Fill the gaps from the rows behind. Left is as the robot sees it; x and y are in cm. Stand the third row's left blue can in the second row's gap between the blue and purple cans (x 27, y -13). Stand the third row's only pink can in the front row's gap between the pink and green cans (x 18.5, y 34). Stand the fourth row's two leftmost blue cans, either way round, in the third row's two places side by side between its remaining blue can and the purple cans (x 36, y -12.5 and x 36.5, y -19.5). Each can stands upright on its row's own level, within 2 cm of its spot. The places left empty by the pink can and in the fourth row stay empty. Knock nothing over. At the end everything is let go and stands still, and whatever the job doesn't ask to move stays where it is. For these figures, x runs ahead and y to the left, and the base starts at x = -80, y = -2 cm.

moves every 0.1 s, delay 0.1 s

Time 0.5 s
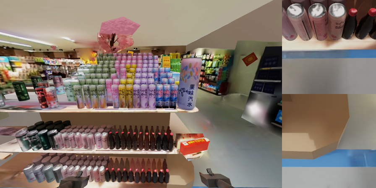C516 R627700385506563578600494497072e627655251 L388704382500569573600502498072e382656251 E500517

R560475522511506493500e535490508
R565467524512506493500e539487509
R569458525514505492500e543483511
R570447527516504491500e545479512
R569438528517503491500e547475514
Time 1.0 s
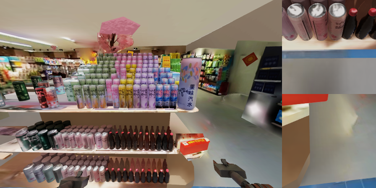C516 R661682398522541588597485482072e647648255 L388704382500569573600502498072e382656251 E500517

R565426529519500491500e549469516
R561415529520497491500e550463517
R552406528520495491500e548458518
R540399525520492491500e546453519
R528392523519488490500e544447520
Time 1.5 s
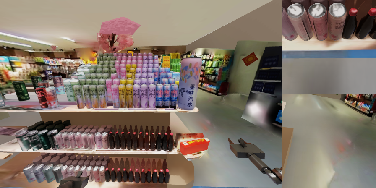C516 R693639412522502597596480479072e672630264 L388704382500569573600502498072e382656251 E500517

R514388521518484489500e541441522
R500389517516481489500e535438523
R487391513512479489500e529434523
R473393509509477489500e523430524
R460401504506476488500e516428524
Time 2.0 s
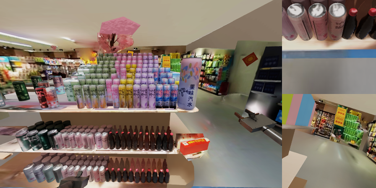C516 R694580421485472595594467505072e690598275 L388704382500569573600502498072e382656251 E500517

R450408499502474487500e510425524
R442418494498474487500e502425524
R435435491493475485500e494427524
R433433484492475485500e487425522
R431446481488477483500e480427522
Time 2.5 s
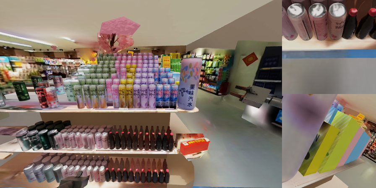C516 R665536417436483575572451549072e693560287 L388704382500569573600502498072e382656251 E500517

R433459478485481482500e475432519
R435466475484483482500e470435517
R440474473483486481500e464440517
R443480471482489480500e460444515
R448485471481492480500e458450513
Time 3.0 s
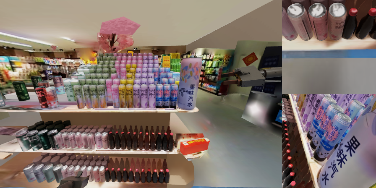C516 R631519403416527547533457584072e678526297 L388704382500569573600502498072e382656251 E500517

R452488470482494480500e454454512
R458491470483496480500e455460509
R462493470484498480500e454465508
R467495471486500481500e457470505
R470495474488501483500e459475503
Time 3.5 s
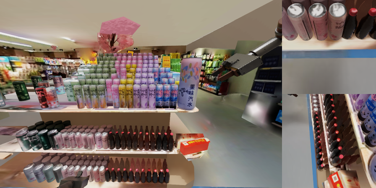C516 R608514387431568523514481597072e655504303 L388704382500569573600502498072e382656251 E500517

R474496475489502484500e461479503
R478496477490503485500e463483502
R481496480492503487500e467486502
R485498484494502489500e473490501
R488498487496502491500e478492500
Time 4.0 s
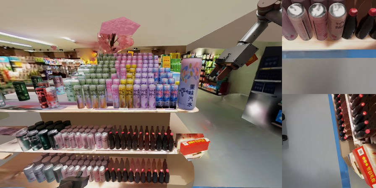C516 R597512374452587510516498599072e637495304 L388704382500569573600502498072e382656251 E500517

R492498491497502493500e485494499
R495498495499501496500e491497500
R497498498e497498498
hold
hold
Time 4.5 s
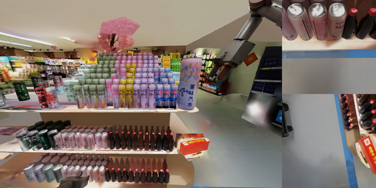C516 R594512370460591507518500598072e631493305 L388704382500569573600502498072e382656251 E500517

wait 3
L498499501e499500500
L491495505502499501500e493499501
L481489510504498501500e486498502
L472483514506498502500e479496504
L463475518509498502500e473494505
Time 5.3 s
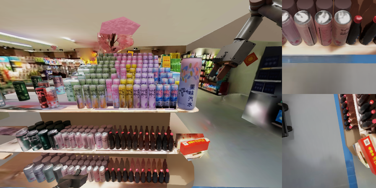C516 R594512370460591507518500598072e631493304 L383700385498565576600503500072e377655252 E500517

L457467522510498503500e466491506
L453459524511497503500e461488509
L450449527514498503500e456484509
L450441528515500503500e454479510
L452432528515502503500e451474512
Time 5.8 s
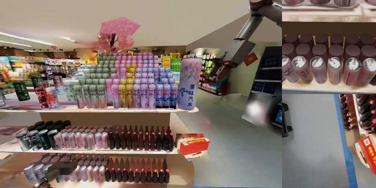C516 R594512370460591507518500598072e631493304 L359677399493545589600506504072e358648257 E500517

L456420529516503503500e449468514
L464412527517505503500e449462515
L473404525517508504500e449456515
L483399522516511504500e451449517
L496397517515514504500e454444517
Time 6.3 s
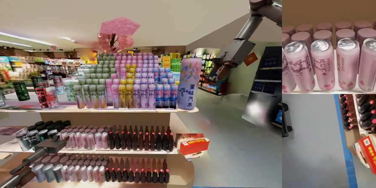C516 R594512370460591507518500598072e631493304 L341630414503515599600509496072e331628265 E500517

L509394512513517504500e458438517
L521396506510518505500e463432518
L533400500508519506500e470429518
L546406493505522506500e476425517
L555416486502523507500e484422517
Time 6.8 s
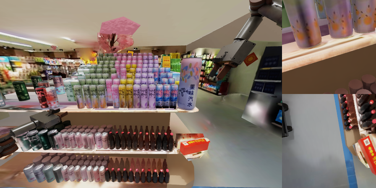C516 R594512370460591507518500598072e631493304 L352575417537497593592519465072e312593274 E500517

L563426480499523509500e491420516
L569438474495522511500e499420515
L571450469493521512500e507422514
L571461465491520514500e514423513
L570476461488518515500e520426511
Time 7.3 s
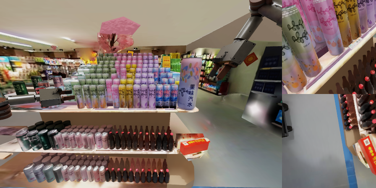C516 R594512370460591507518500598072e631493304 L389541403572513568564527428072e311552282 E500517

L566482458486515516500e526429508
L560492457485513517500e531435508
L554498457486511518500e535441506
L547505457486509518500e537446504
L541509458486506519500e540451503
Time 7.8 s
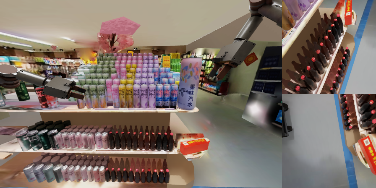C516 R594512370460591507518500598072e631493304 L422537379576552539534518408072e326517286 E500517

L534511461487504519500e540457502
L529513463488503518500e540462501
L523514466489502517500e538468500
L518513470491501516500e535474499
L513512474492500514500e531479499
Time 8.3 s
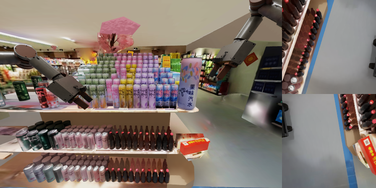C516 R594512370460591507518500598072e631493304 L437543358555581518525505403072e346496287 E500517

L510510479494499512500e526484498
L507507484496499509500e520488498
L505505488497500506500e514492498
L503503493498500504500e509495499
L501501498e503498500
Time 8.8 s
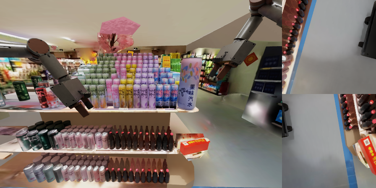C516 R594512370460591507518500598072e631493305 L441548349540591510525500403072e357489286 E500517

hold
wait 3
R500494500 L502495501
R500489500 L503489502
R499487501 L504487503
R499487502e474503517 L505487503
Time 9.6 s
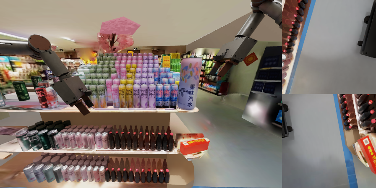C516 R595508370460591508519500598072e627493307 L442545349539592510526500403072e360487286 E500517

R497488502e489493508 L505487503
R499486501 L504486503
R500485500 L504486503
R500487500 L503487502
R500487500 L503488502
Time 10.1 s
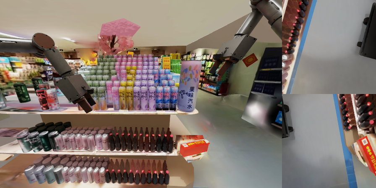C516 R594510374460591507519500598072e621498314 L444546354539592510526500403072e362490291 E500517

R500486500 L504487503
R500485500 L504486503
R500484500 L504486503
R500484500 L504486503
R499485500 L504485503
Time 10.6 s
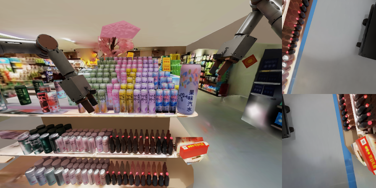C515 R596511372460591508520500598072e622499311 L448548354539592509525499403072e366491292 E500517

R499485500 L504485503
R500487500 L504488502
R500487500 L504488502
R500486500 L504486503
R500484500 L504485503
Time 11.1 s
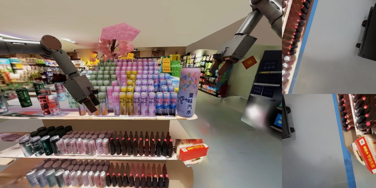C516 R594510373460591508519500598072e621498314 L448547356539592510526499403072e367490292 E500517

R500484501 L504486503
R500485501 L504486503
R500485500 L504486503
R500485500 L504486503
R500487500 L504487503
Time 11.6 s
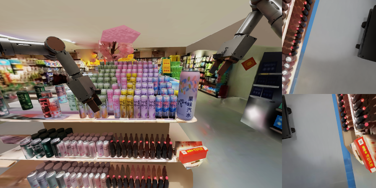C516 R592509375460591508519500598072e618497315 L448547360539592509525499403072e367488297 E500517

R500486500 L504487503
R500485500 L504487502
R500485500 L504486503
R500485500 L504486503
R500485500 L504486502
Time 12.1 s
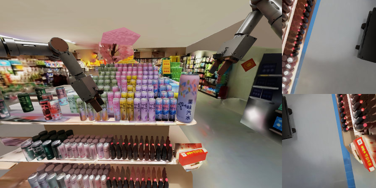C516 R592508373460591508520500598072e618497313 L450547359539592509525499403072e368488297 E500517

R500485500 L504485503
R500485500 L504485503
R500486500 L504488503
R500486500 L504488503
R500486500 L504487503
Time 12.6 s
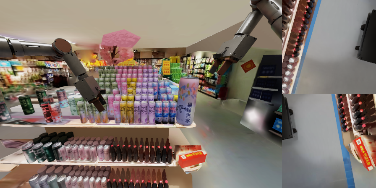C516 R591508372460591508520500598072e617496312 L451547361539592509525499403072e370488297 E500517

R500485500 L504485503
R500485500 L504486503
R500485500 L504486502
R499485500 L504486502
R499485500 L505486503
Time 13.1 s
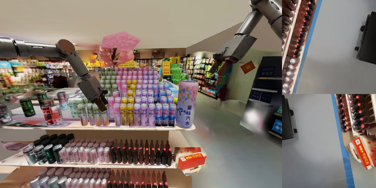C516 R592510372460591508519500598072e618499312 L455550360539592510525499403072e374490297 E500517

R500486500 L504487503
R500486500 L503487503
R500486501 L504487503
R500485500 L505486503
R500484500 L504486503
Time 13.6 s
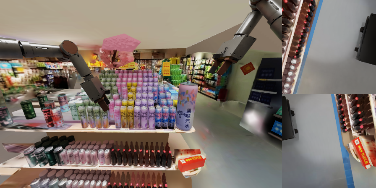C516 R590510374460591508519500598072e617498314 L455550364539592510525500403072e374490301 E500517

R500485500 L504486503
R500485500 L504485503
R500485500 L504486503
R500486500 L504487502
R500492500 L502493501
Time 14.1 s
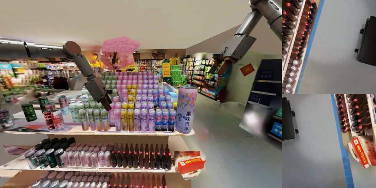C516 R591508372460591508520500598072e617497312 L459548364539592510525500403072e377489301 E500517

R500497500
hold
Re504497498
E450624
Re496501502 E450624
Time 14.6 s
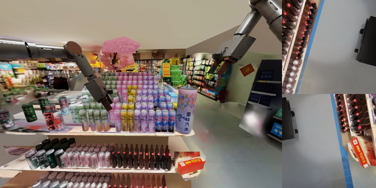C516 R591511373460591508519500598072e617500313 L459551365539592510525500403072e378491302 E499520

Re495501502 E481579
E498521
hold
hold
hold
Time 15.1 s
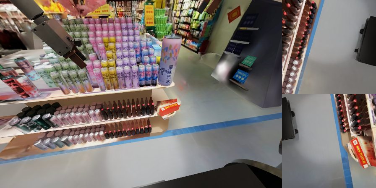C541 R565503382459591501501499600072e601492328 L437543350536592517542500409072e369484273 E490542

hold
B505500501
B510500501
B515501502
B518501502
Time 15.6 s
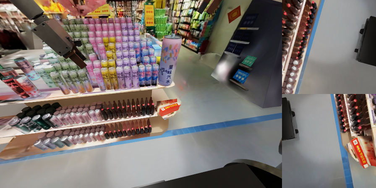C541 R565503383459591501501500600072e601492329 L437543351536592517542500409072e369484273 E490542

B519501503
B520502503
B519502503
B519502503
B519502503
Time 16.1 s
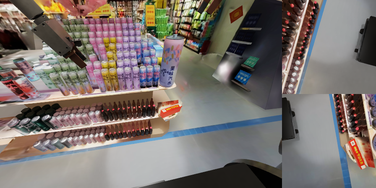C540 R564501383459591501501500600072e599490329 L435541351536592517542500409072e367482274 E490542

B519502503
B519503503
B519503503
B519503502
B520502502
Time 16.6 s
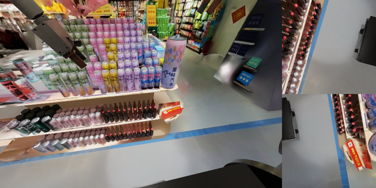C540 R565503383459591501501500600072e601492330 L437543352536592517542500409072e368483275 E490542

B520502503
B520502503
B519502503
B519503503
B519503503
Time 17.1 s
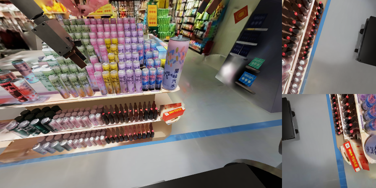C541 R564505386459591500500500600072e599494333 L435546354536592517543500410072e368486276 E490542

B519503503
B519502503
B519502503
B519502503
B519502503
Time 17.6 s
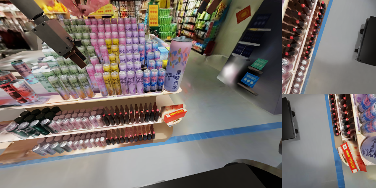C541 R564501385459591500500500600072e600490331 L436542352536592517543500410072e368482274 E490542

B519503503
B519503503
B519503503
B519502503
B519502503
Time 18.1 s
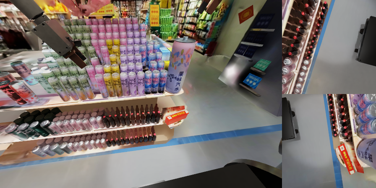C541 R568501386459591501501500600072e603489332 L439541355536592516542500409072e371481278 E490542

B519502503
B519502503
B520503503
B520503503
B520503503
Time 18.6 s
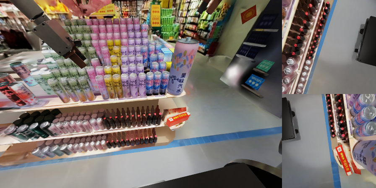C541 R566502381459591501501500600072e601491327 L437542350536592517542500409072e369483272 E490542

B519502503
B519502503
B519502503
B519502503
B519503503
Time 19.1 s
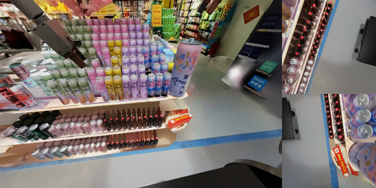C540 R566496388459591501501500600072e601485334 L437536357536592517542500409072e368476279 E490542

B519503502
B519503503
B519502503
B519502503
B519502503
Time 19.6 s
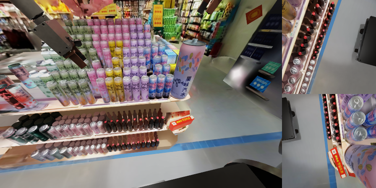C541 R561500384459591501501500600072e596489330 L432540352536592517542500409072e364481275 E490542

B519502503
B519502503
B520503503
B520503503
B520503503
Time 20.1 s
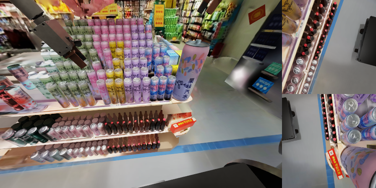C541 R566506382459591500500500600072e602495328 L438546350536592517543500410072e370487272 E490542

B519502503
B519502503
B519502502
B519502503
B519503503
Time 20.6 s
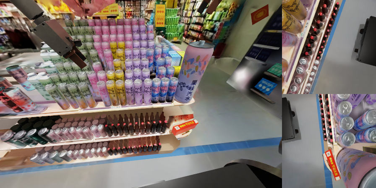C541 R566503382459591501502500600072e601492328 L437543352536592516542500409072e368484274 E490542

B519503503
B519503503
B519502503
B519502503
B519502503
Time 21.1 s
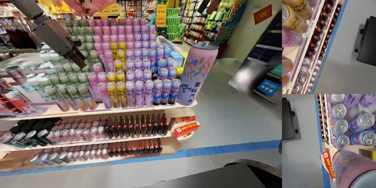C540 R567502384459591501502500600072e602491330 L438542353536592516542500409072e369482276 E490542

B519502503
B520502503
B520502503
B520503503
B519503502
